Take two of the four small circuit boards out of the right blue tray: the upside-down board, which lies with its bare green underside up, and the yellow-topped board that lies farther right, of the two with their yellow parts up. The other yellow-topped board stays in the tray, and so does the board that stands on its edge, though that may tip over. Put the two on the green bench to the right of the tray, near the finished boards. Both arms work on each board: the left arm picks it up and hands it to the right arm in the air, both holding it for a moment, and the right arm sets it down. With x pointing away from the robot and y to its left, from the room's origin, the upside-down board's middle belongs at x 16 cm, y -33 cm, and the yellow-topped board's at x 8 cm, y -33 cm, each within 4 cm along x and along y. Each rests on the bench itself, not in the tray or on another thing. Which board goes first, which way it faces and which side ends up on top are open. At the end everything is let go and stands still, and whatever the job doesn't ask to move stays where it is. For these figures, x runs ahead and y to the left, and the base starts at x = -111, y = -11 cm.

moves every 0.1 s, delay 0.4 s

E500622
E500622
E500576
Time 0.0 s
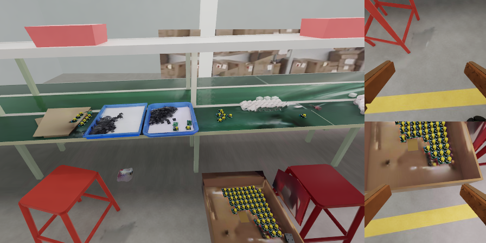C531 R611712337503581558600500495072e614649217 L398717321498580560600503499072e393649201 E500534

E500520
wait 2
R496494500498501504486 L508495503499500500484
R492488501496503507486 L516489507499501500484
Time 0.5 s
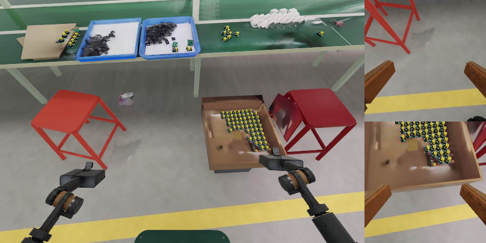C555 R607708337503581558600500495072e610646217 L395713322498580560600503499072e390645202 E500555

R487479504495504511494e518496515 L527481511499502500492
R483473505494505515500e524495520 L534476513498502500500
R483471506493505515500 L537475514498502499500
R484471506493506515500 L537474514498502499500
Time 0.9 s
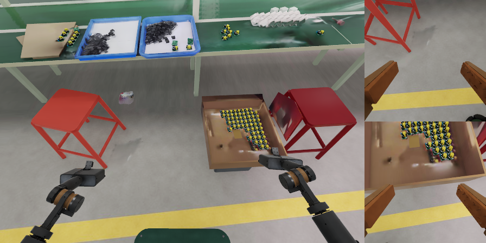C556 R606708336501583555600504493062e611645218 L396712322498581559600504499062e391645203 E500555

R482471505493506516500e507496522 L537473513497502500500
R482471506493505516500e508495522 L537473513
R484472505493505515500 L537473513498502499500
R483471505493506516500 L538474511497502499500
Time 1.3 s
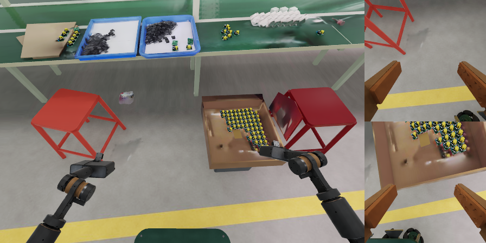C556 R599697337486587547596524484060e617644227 L410703327499583556600503496058e398647210 E500555

R482471505493506516500 L537473511498502500500
R481471506493505516500 L538473510498502500500
R482471506493505516500 L538473509498502499500
R482471505493506516500 L538473508498502499500
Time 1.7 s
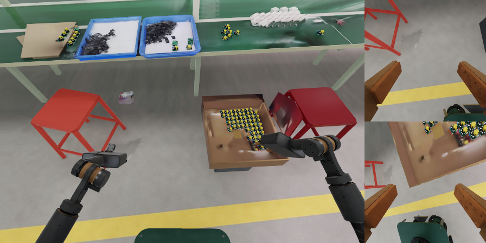C556 R591685339468587538585544471059e617642236 L426691331501585552600503493058e409647220 E500555

R482472505493506515500 L538473508498502500500
R482471506493506515500 L538473507498502500500
R482471505493506516500 L538472506498502499500
R482471505492505516500 L538472505498502499500
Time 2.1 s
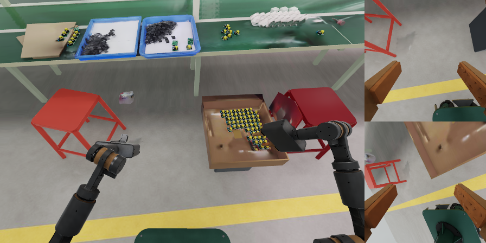C556 R584673341453582533572558461059e615641244 L440681335502587549600503490058e419645229 E500555

R482471505492505516500 L538473505498502500500
R482471505493506516500 L538473504497502500500
R482472505493506516500 L538472503497502499500
R482472505493505516500 L538472502498502499500
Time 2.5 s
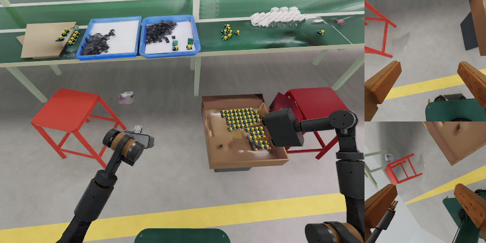C556 R576661342437572529552567447059e611639250 L456670337504589546599503487058e430640239 E500555

R482472504492505516500 L538473501498502500500
R482471504492506516500 L538472501498502500500
R482471505493506516500 L538472500498502500500
R482472504493505516500 L539472499498502500500
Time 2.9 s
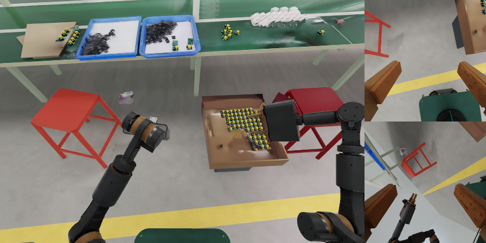C556 R567647345422556527527570434059e605638256 L474657338505591541599502484058e444631248 E500555

R482472504492505515500 L538473498498502499500
R482472504492506515500 L537473497497502499500
R486479503495504512500 L528479497
R491487502497502508500 L518485499e502488514
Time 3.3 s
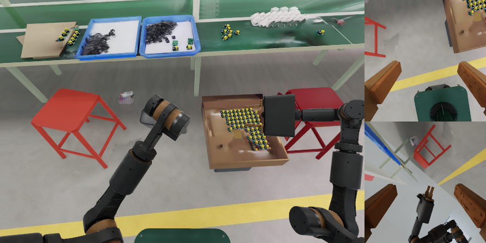C556 R559635346412538529504565424059e599637258 L491646338506593537598501481058e455621254 E500555

R496494501498501504500 L509493499e496495512
R499498500 L500498502
hold
hold
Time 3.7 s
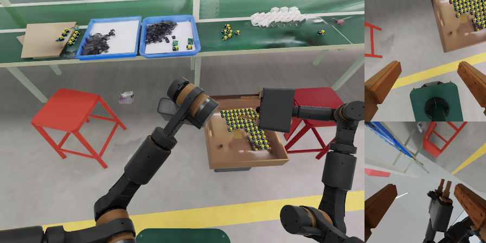C556 R552625348408524532486556419059e592637258 L505636337508594534598500479058e463611258 E500555

hold
B505500500
B510501500
B514501500
B518502500
B519502501
B519502501
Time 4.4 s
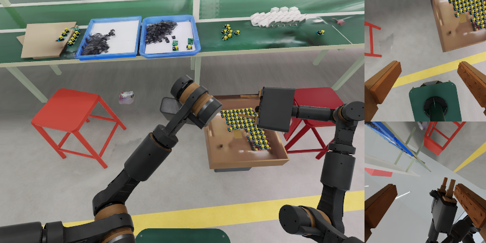C556 R551624348408522532484555418059e591637258 L506635337508594534598500479058e462610260 E500555

B519502500
B519502500
B519502500
B520503500
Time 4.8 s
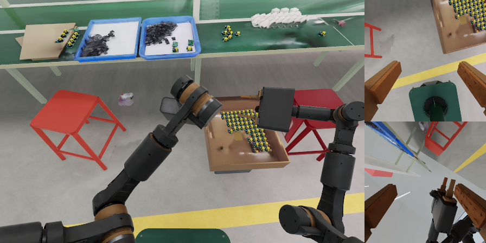C555 R550621349408522533484555418059e590634258 L505632338508594534598500478058e460607262 E500555

B520503500
B520503501
B520502501
B519502501
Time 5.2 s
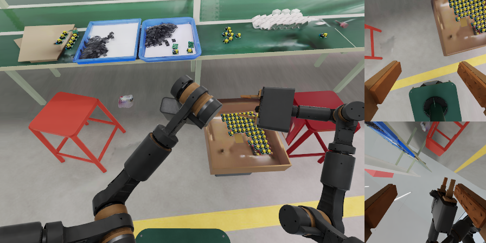C556 R552620350408522532484555418059e592633260 L507631339508594534598500479058e463606262 E500555

B519502500
B519502500
B519503500
B519503500
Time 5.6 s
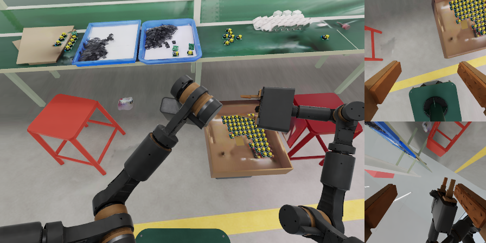C556 R549618354408522532485555418059e589632264 L503630343507594534598500479058e459605266 E500555

B519503500
B519502500
B520502500
B520502501
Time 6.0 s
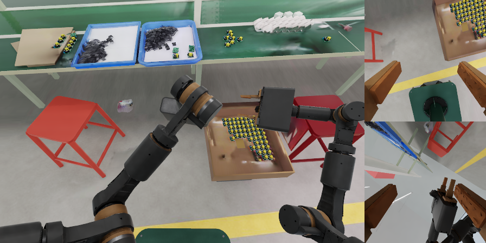C555 R549621353408522533484555418059e589634262 L504632342508594534598500478058e459607266 E500555

B520502501
B519503500
B519503500
B519503501
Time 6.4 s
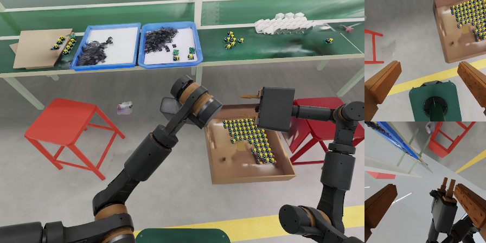C555 R551619351408522532484555418059e591632261 L505630340507594534598500479058e461605264 E500555

B519502500
B520502500
B520502501
B520502500
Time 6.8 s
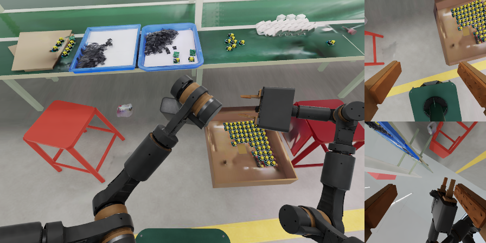C556 R549621350408522533483555418059e588634259 L503632339508594534598500478058e458607263 E500555

B519502500
B519502501
B519503501
B519503500
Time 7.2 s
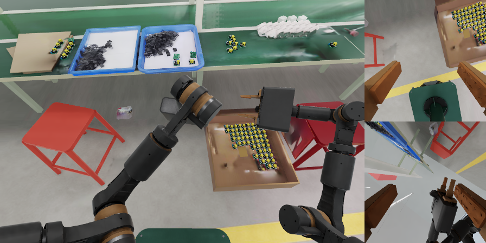C555 R554622354408522534483555418059e593635264 L509633344508594534597500478058e463608268 E500555

B519503500
B519502501
B519502500
B520502500
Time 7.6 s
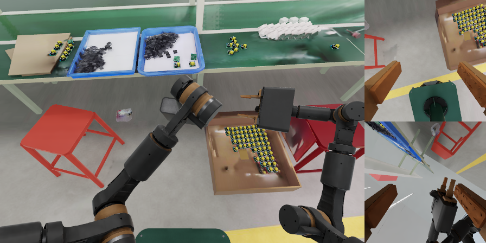C556 R556622353408522534483555418059e594635262 L510633342508594534597500478058e465608267 E500555

B520502500
B520503501
B519503501
B519503500
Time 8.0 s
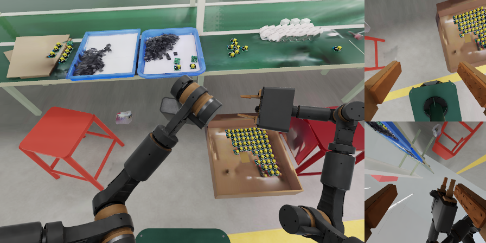C555 R550621350408522533483555418059e589634260 L504632340508594534598500478058e459607264 E500555

B519502500
B519502501
B519502501
B520502500
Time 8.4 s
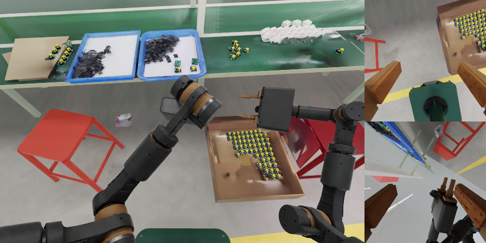C555 R550619352408522532485555418059e590632262 L504631340507594534598500480058e461606264 E500555

B520503500
B520503500
B519503501
B519502501
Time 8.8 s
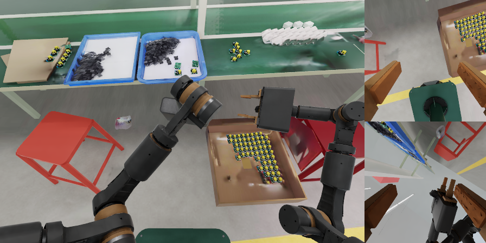C555 R551622351408522532485555418059e591636261 L505634339507594534598500480058e461609262 E500555

B519502500
B519502500
B519502500
B519502500
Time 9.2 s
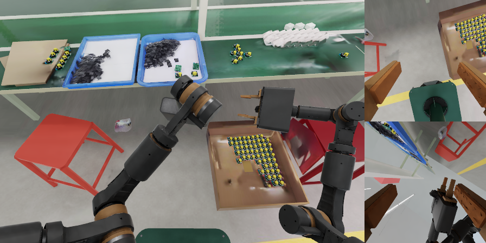C556 R552620351408522533484555418059e591633261 L506631340508594534598500478058e461606264 E500555

B519502501
B520503501
B520503500
B520503500
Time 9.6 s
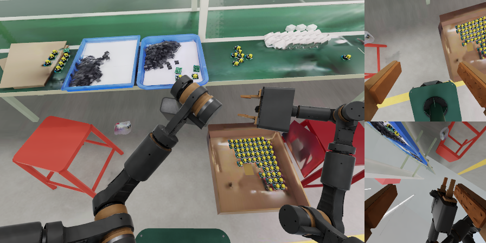C555 R551617353408522533483555418059e590630263 L505628343508594534598500478058e460603267 E500555

B519502500
B519502500
B519502501
B519502501
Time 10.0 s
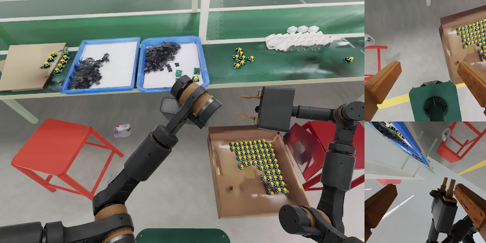C555 R551617350408522533484555418059e591630260 L505628339508594534598500479058e461604263 E500555

B520503500
B520503500
B520503501
B519502500
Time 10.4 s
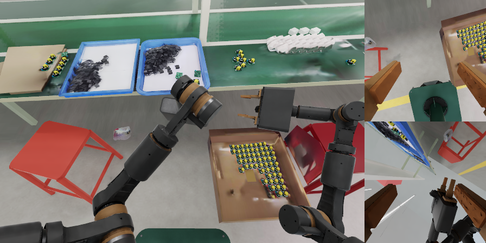C556 R550621351408522532485555418059e590634261 L504632340507594534598500480058e460607263 E500555

B519502500
B519502501
B519502500
B519503500
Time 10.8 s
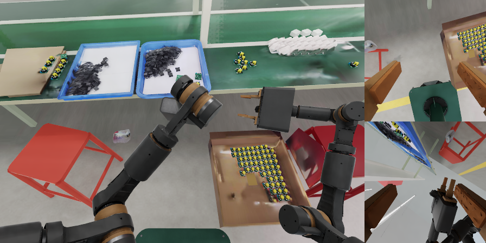C555 R550617351408522533483555418059e589631261 L504629341508594534598500478058e459604265 E500555

B519503500
B519503501
B520502501
B520502501
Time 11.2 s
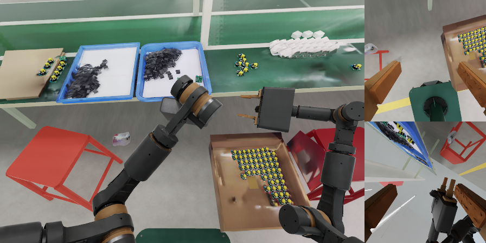C555 R555620352408522533484555418059e595633262 L509631341508594534598500479058e465607265 E500555

B520502500
B520502500
B519503500
B519503500
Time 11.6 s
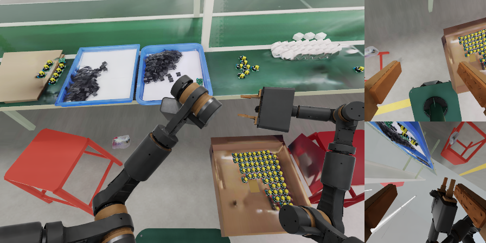C554 R549621355408522533483555418059e588634264 L503632344508594534598500478058e458607268 E500555

B519503501
B519502501
B519502500
B519502500
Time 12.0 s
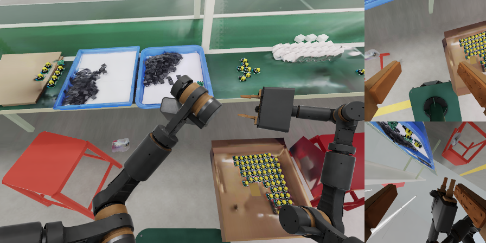C555 R556619350408522532484555418059e596632259 L510630338508594534598500479058e466605262 E500555

B519502501
B520502501
B520502500
B520503500
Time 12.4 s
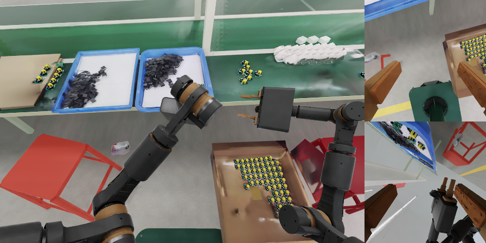C555 R552621353408522533484555418059e592634263 L506632342508594534598500479058e462607266 E500555

B520503500
B519503501
B519502500
B519502500
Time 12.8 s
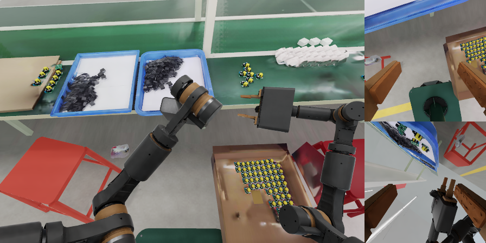C555 R553619350408522533484555418059e593632260 L507630339508594534598500479058e463605263 E500555

B519502501
B519502501
B519503500
B519503500
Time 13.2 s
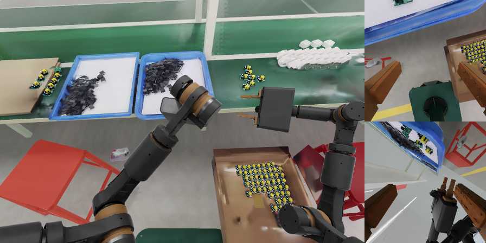C556 R549620353408522532484555418059e589633263 L503632342508594534598500479058e459607265 E500555

B520503500
B520502501
B520502501
B520502500
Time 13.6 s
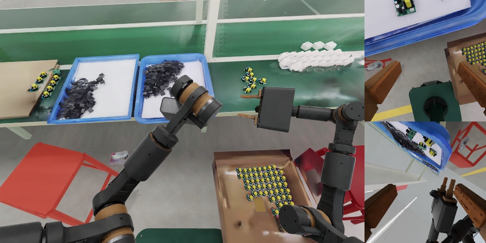C555 R550618352408522533484555418059e590631261 L504629341508594534598500479058e460604265 E500555

B519502500
B519502500
B519502500
B519503501
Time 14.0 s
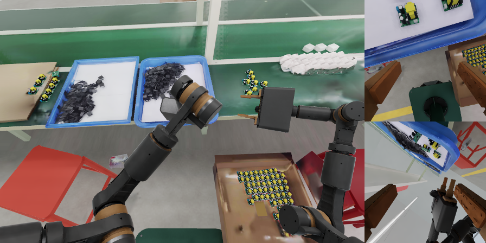C555 R550620352408522532484555418059e590633261 L505631341508594534598500479058e461606264 E500555

B519503501
B519503501
B520502500
B520502500
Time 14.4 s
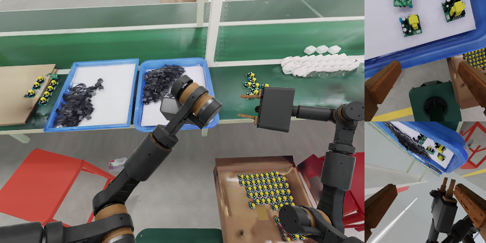C555 R548619353408522532484555418059e588632263 L502631342508594534598500479058e458606265 E500555

B520502500
B519502500
B519503501
B519503501
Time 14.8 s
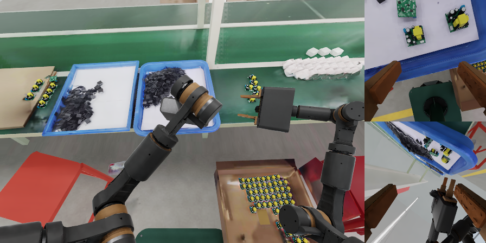C555 R549620350408522533484555418059e588633260 L503631339508594534598500479058e458607263 E500555

B519503500
B520502500
B520502501
B520502500
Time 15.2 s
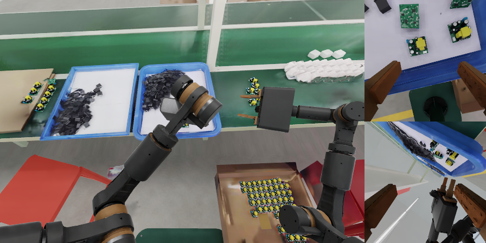C555 R551618350409522535482555418059e588632259 L505630340509594534597500476058e458605265 E500555

B519502500
B519502500
B519502500
B519503501
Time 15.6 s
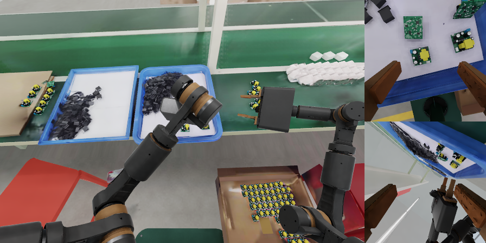C555 R549620350408522533484555418059e588633260 L503631339508594534598500479058e459606263 E500555

B519503501
B519503501
B519502500
B520502500
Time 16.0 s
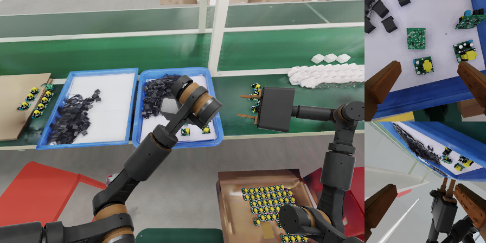C555 R550620351408522533483555418059e589634260 L504632340508594534598500478058e459607264 E500555

B520502500
B520502500
B515502500
B509502500
